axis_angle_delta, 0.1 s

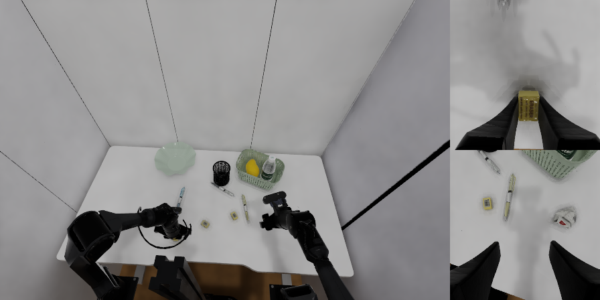R 244 -243 180, 43 15 -89, 35 -94 1, 59. L 202 136 18, -1 0 -100, 1 -100 0, 21. Camera -83 -67 965, 63 2 -78, 5 -100 2

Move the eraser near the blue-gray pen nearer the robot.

right position: 0.1 0.2 0.3; rotation: 0.90 -0.33 -0.30 0.9; gripper: 6.0
left position: -0.1 -0.1 -0.5; rotation: -0.34 -0.30 -0.89 0.1; gripper: 1.6
